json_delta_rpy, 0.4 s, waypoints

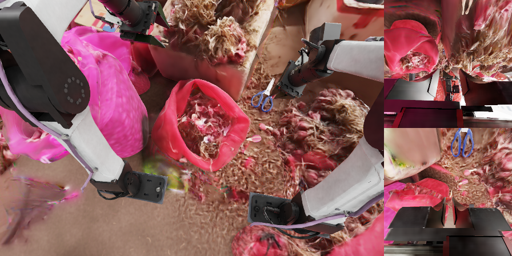R 385 -193 282, 23 19 -95, -32 -91 -26, 16. L 448 199 446, 28 -21 -94, 94 -13 31, 55. Camera 59 4 871, 26 13 -96, 17 -98 -8

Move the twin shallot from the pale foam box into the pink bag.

{"right": {"position": {"x": 1.6, "y": -2.4, "z": -81.4}, "rotation": {"roll": -9.4, "pitch": 0.9, "yaw": -5.7}, "grip": 0.00}, "left": {"position": {"x": 51.8, "y": 43.8, "z": -23.2}, "rotation": {"roll": 10.9, "pitch": -4.1, "yaw": 3.0}, "grip": 0.64}}
